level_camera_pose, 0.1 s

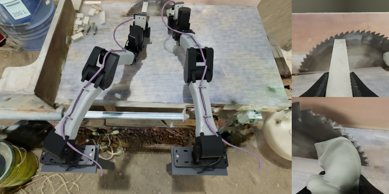R 161 691 812, -12 34 93, 99 0 13, 33. L -15 644 740, 14 -4 99, 99 0 -14, 23. Camera 726, 0 91 41, 100 0 0
R540673453488534593599500513033 L496661435514496599599500486023

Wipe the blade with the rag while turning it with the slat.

R540674453488536593599500513000 L495654438518495598598500482000
